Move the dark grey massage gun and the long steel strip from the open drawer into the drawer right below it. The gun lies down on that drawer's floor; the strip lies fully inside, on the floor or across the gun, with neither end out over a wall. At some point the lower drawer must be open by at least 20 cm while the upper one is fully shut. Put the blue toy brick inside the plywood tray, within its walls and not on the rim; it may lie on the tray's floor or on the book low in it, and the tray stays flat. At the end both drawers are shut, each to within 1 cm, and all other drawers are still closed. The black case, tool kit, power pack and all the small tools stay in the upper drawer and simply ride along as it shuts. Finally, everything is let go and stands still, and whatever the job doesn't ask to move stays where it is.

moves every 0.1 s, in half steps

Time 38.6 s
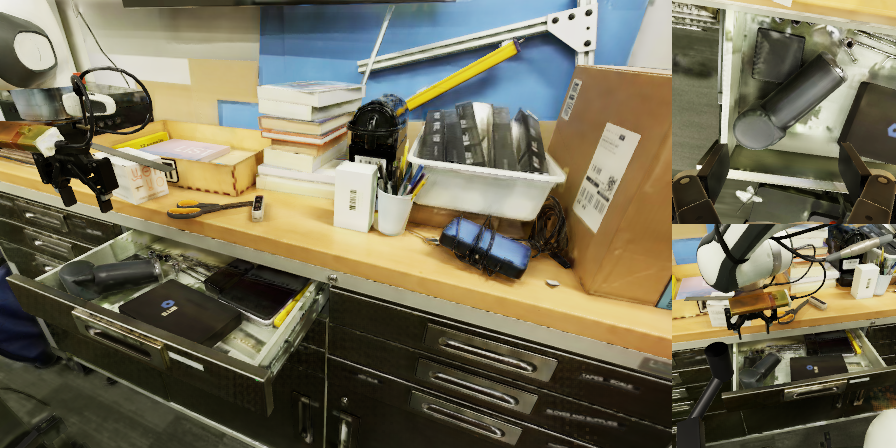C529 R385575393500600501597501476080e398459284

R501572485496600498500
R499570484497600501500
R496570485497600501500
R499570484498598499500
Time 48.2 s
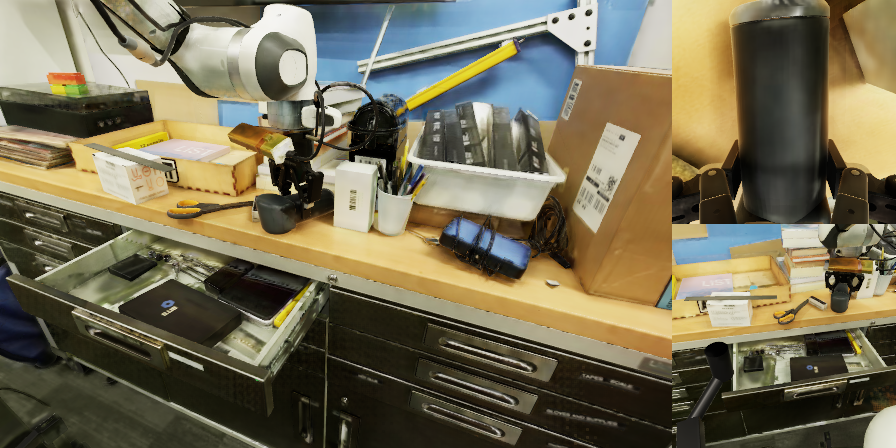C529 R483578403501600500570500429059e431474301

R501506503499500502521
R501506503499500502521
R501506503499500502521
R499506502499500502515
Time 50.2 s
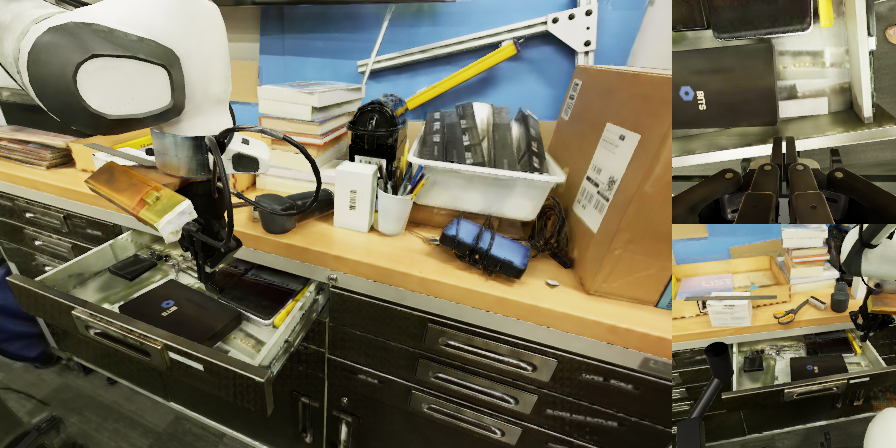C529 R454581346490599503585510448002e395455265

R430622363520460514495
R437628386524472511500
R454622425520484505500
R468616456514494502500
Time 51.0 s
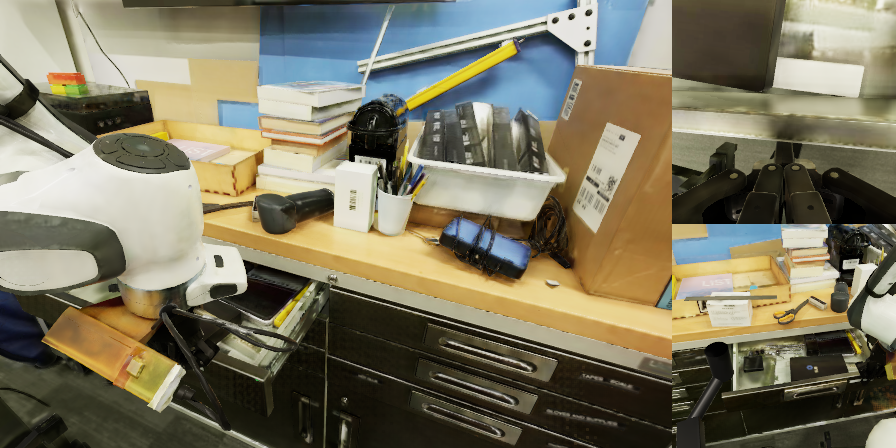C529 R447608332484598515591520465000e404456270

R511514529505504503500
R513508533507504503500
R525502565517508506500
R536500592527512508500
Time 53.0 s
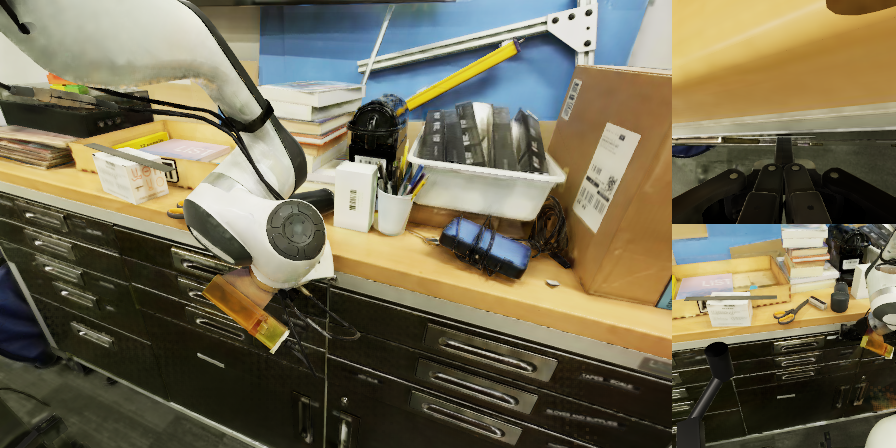C529 R468611385473573562578554470000e429472299

R506492529504506506500
R506490529504506506500
R506490529504506506500
R506490529504506506500
R506490529504506506500
R506490529504506506500
R498490504504506506500
R491490478504506506500
R478494452506506510540
R465498428509508513540
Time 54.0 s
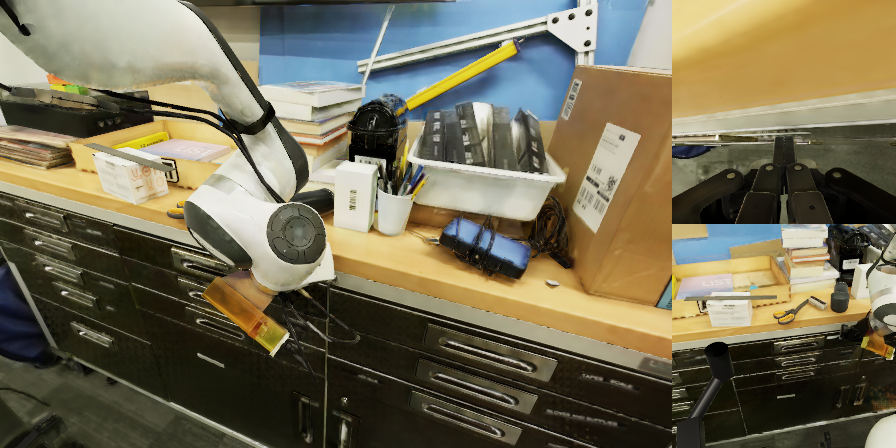C529 R468611384472573563578555470007e429472299

R441512437521510534540
R423522457533514553536
R417536483544518567527
R418554501546520575518
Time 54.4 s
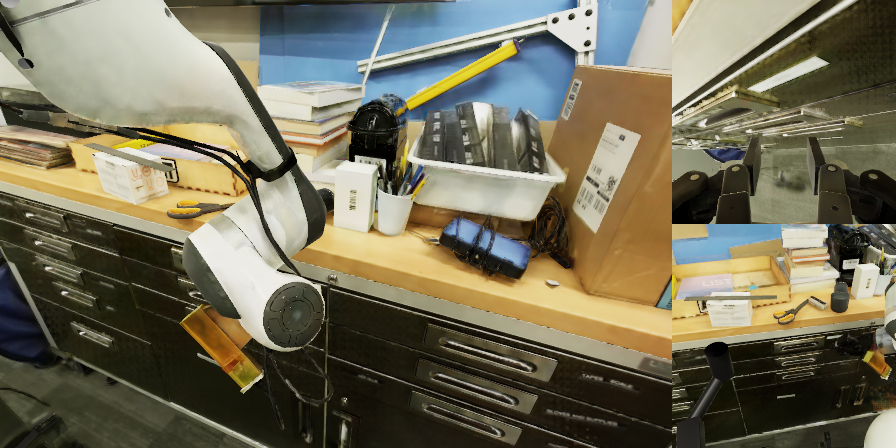C529 R457614379460554574560577477041e436476298

R421568513547520578510
R422572525548522580500
R430568536546520575500
R439560540546520570500
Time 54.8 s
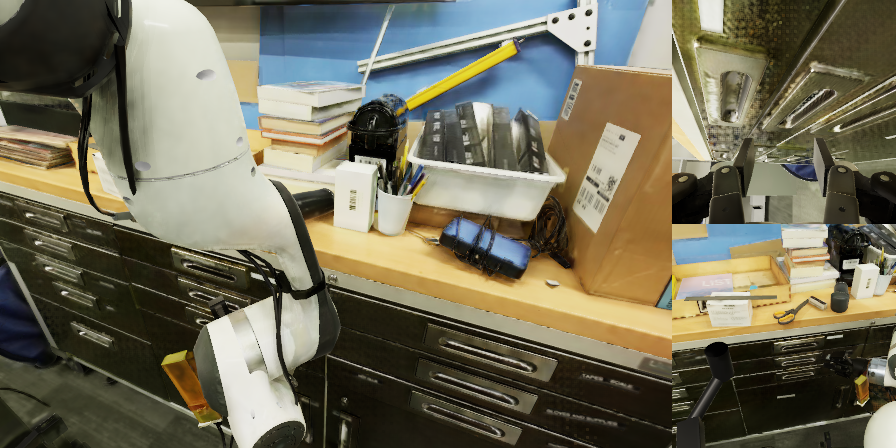C529 R444624380452519586525597492047e452495303

R448544553536518555500
R454528565529516542500
R466508568519512526500
R473492567513508515500
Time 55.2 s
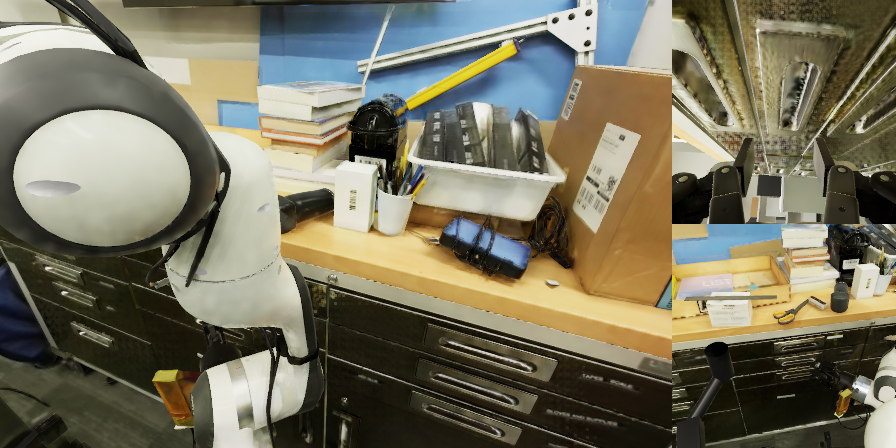C529 R436632386455500589506600503047e461514307

R489480548509506509500
R497476530506504507500
R501480516504504506500
R502482510502506505500
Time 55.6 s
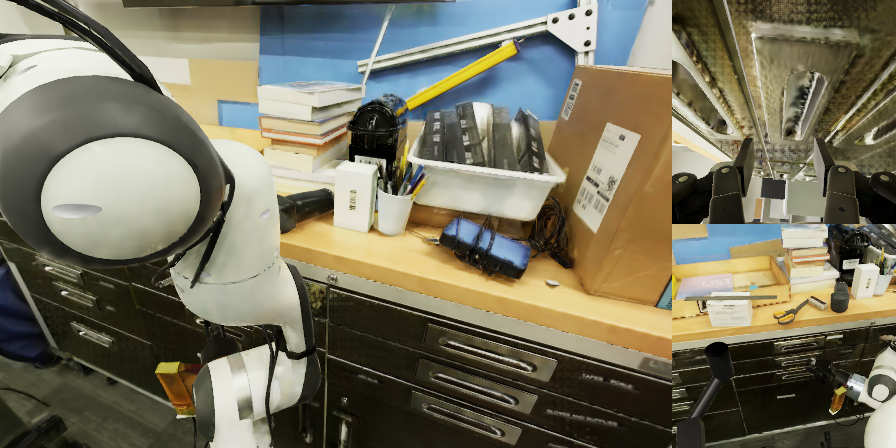C529 R435632390455498589505600505047e461516308

R500482509501506507500
R498482508501506507500
R498482508501506507500
R498482508501504507500
R498482508501504507500
R498482508501504507500
R498482508501504507500
R497482507501504507500
R497484505501504507500
R499484502501504507500
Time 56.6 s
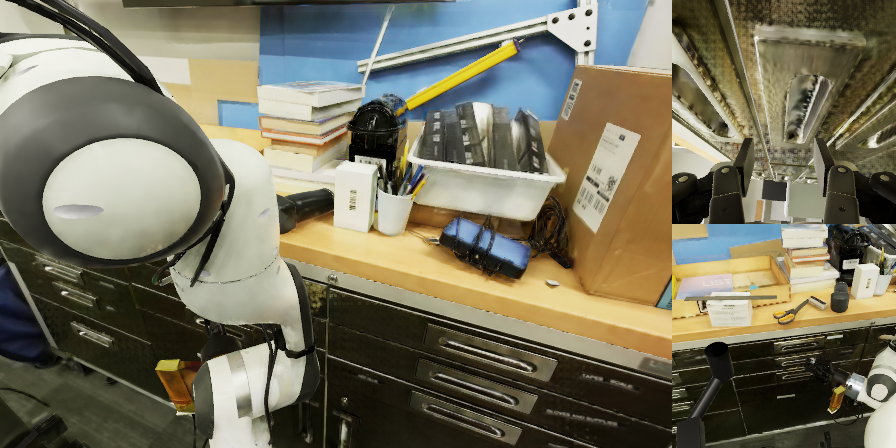C529 R435631391455497589505600506047e461516308

R500486500502504505500
R501488498500504504500
R501488498500504504500
R501488498500504504500
R501488498500504504500
R499488497500502504500
R499488497
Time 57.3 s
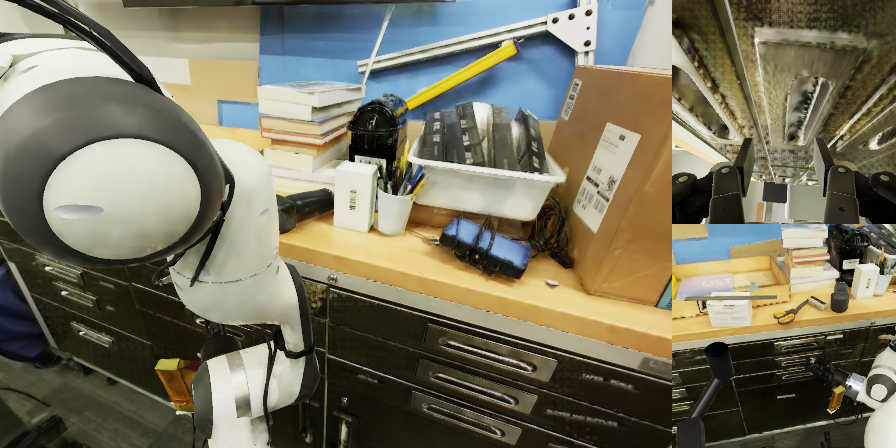C529 R435631391456497590504600506047e461516308

R499488497
R501488498
R501488498
R505488509
R510490520
R515490529
R519492535
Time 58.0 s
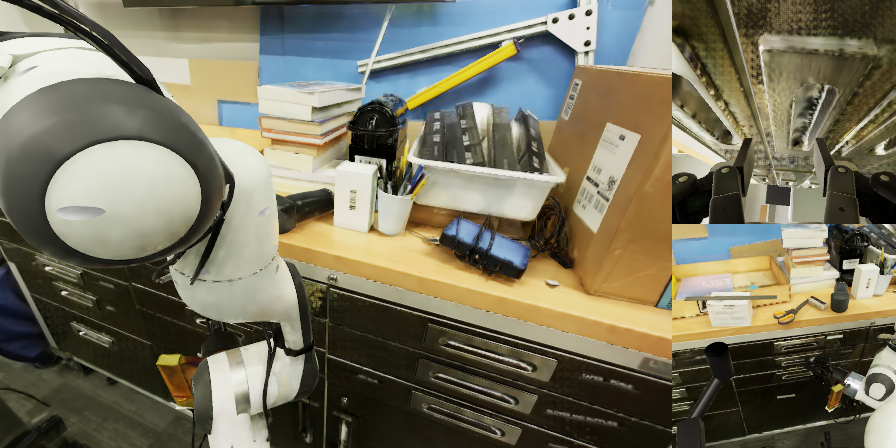C529 R435630394457495590503600507047e461516308

R521496541
R521502541
R513506533
R505512522
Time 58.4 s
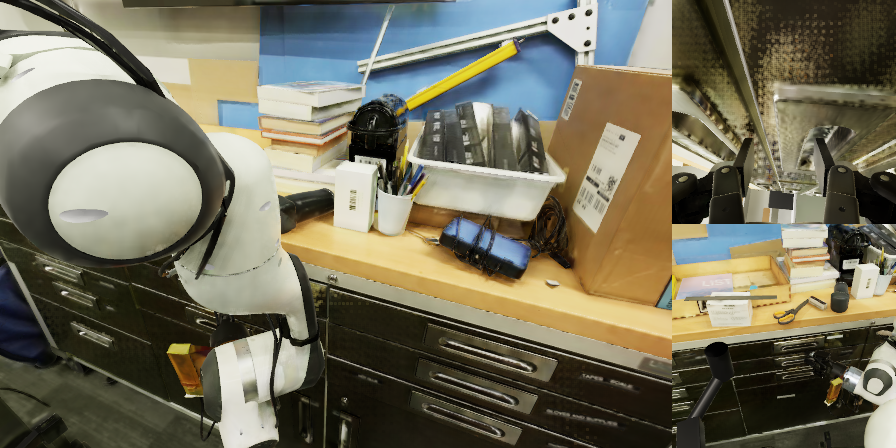C529 R438628398458494590502600508047e460516308

R500514513496498500460
R498516510496498500460
R498516510496498500460
R499514511496500498465
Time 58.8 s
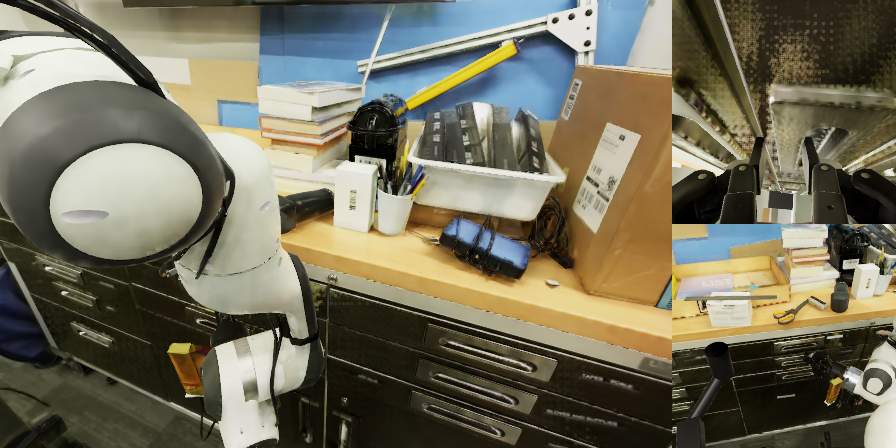C529 R438628398458494590502600507030e460516308

R499510511498498499470
R499510511498498499470
R495510502498498499470
R493510492
R488510479
R483510466
R475510446
R468510427
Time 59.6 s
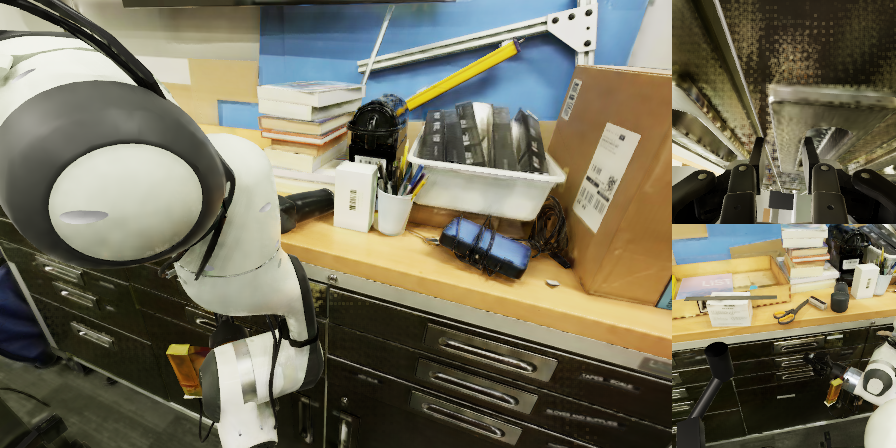C529 R438628397458494591502600507030e461516308

R460510411
R457510403
R455510399496496498490
R457510400495496497490
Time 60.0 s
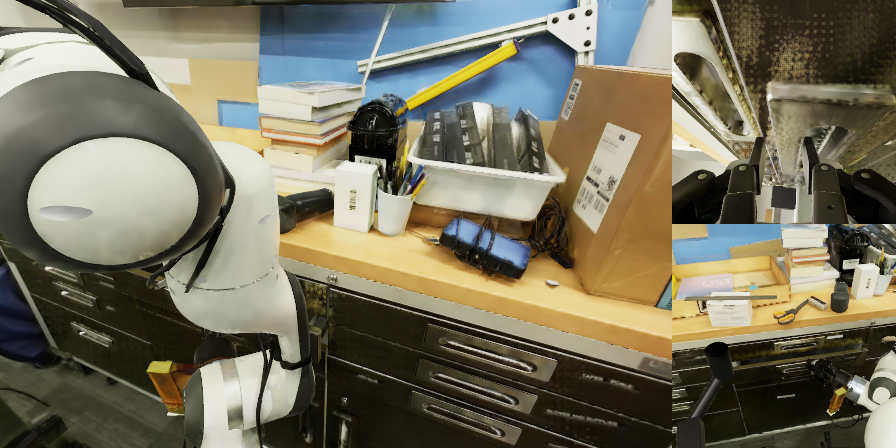C529 R434628387459493591501600508030e462515306

R459510408495496496490
R462510416495494496490
R470510437495494496490
R477510454495494496490
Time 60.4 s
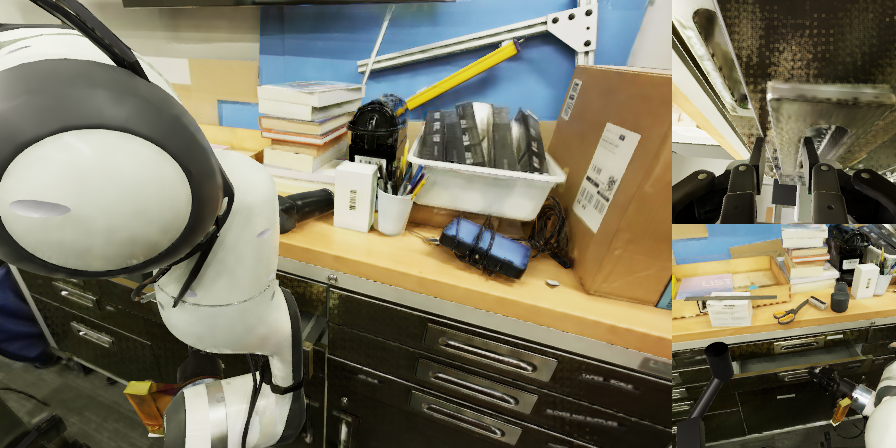C529 R431628379459493591501600508030e463514303

R483510470495494496490
R487510476495494496490
R488510479495494496490
R488510479495494496490
R488510479495494496490
R488510479495494496490
R488510479495494496515
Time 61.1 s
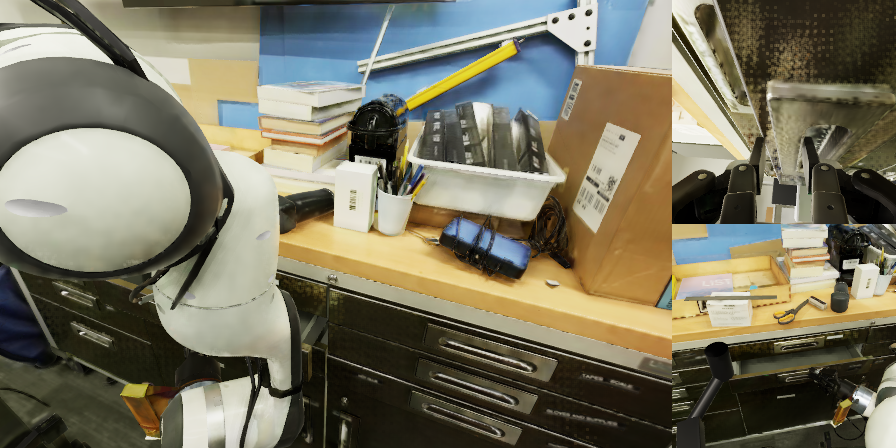C529 R430628378459493591501600508030e463514303

R487510481495494496515
R488510483495494496515
R491504491499496497509
R506490487486496491460
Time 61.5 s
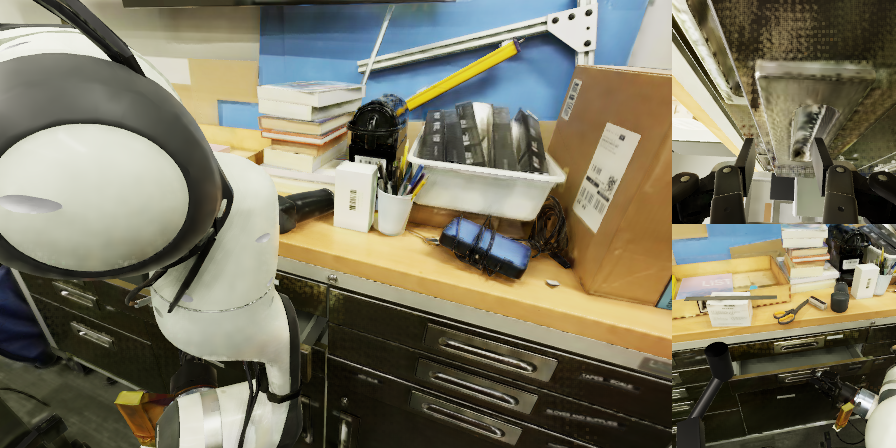C529 R429630375458496591501600505044e463512302

R519480478473494487460
R528454482464488463460
R532428493460484439467
R532408508459478423476
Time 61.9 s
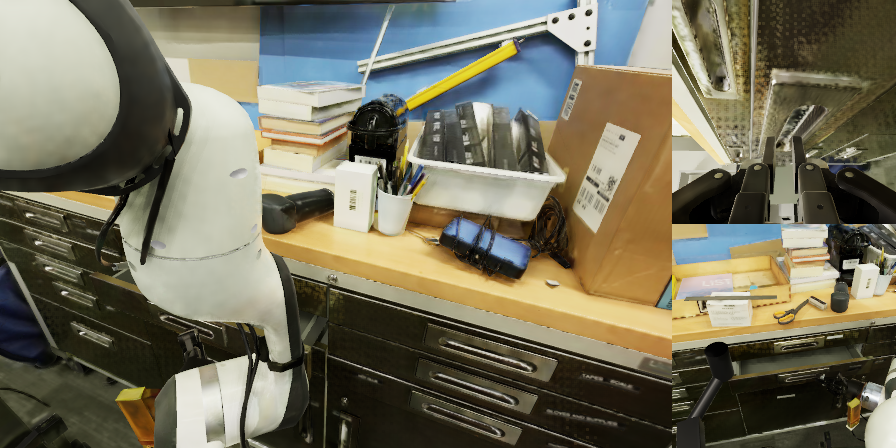C529 R433630371455519587519598489010e456499301

R527398517458476416485
R528410529456476415494
R532430535452476418500
R543454545450480423500
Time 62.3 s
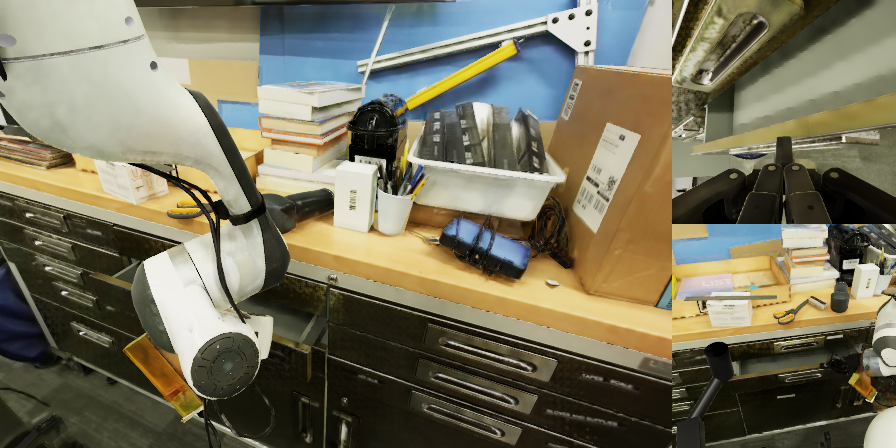C529 R440620374461558571561574473000e433474299

R550474554446480428500
R548494558448482436500
R551506566451482439500
R542536562462488453500
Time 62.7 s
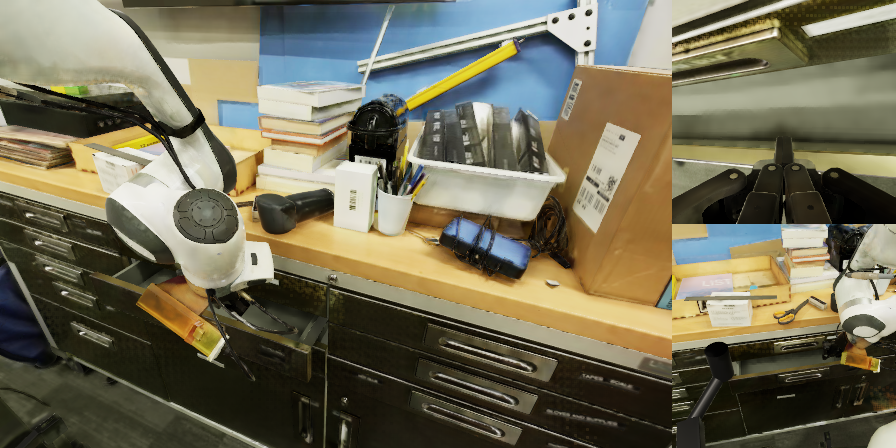C529 R446618378478584550583543466000e420469300

R534562556471492467500
R521576536481496480500
R515582520485498491500
R509562509489500495500
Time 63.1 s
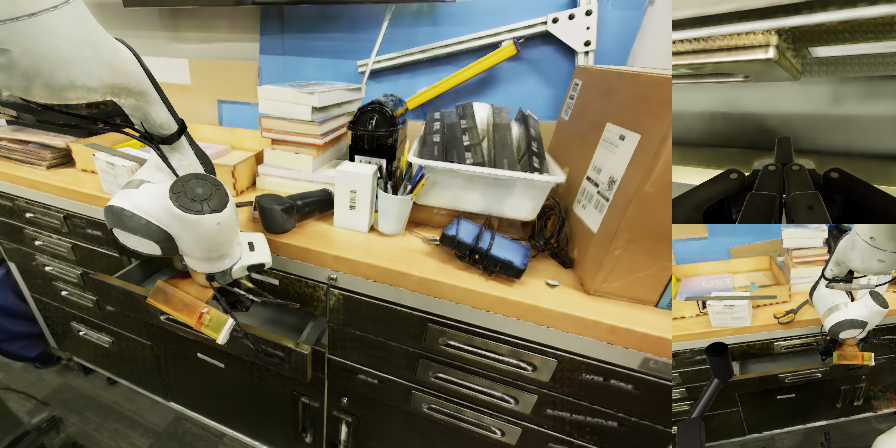C529 R448624382488592538590526465000e419473307

R504538506494502499500
R499516506
R495508497496500500500
R487508481493500501500
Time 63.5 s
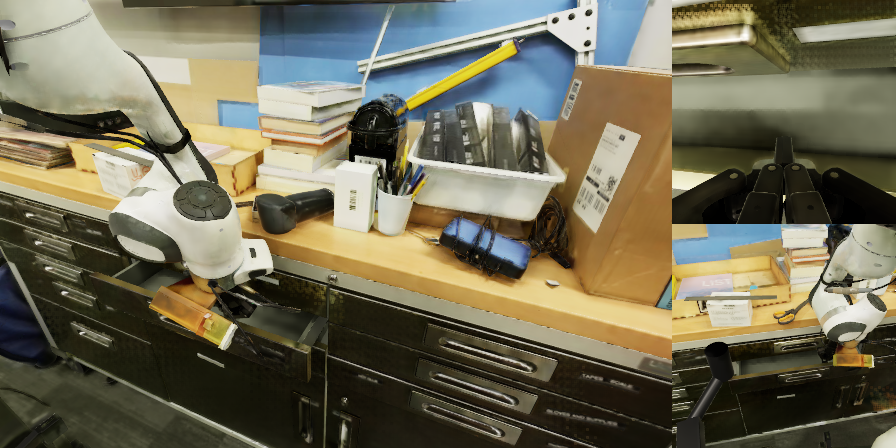C529 R449628381489593536590525465000e421475310

R481508465490500502500
R468508436488498503500
R458508412482498505500
R448508389478496505500
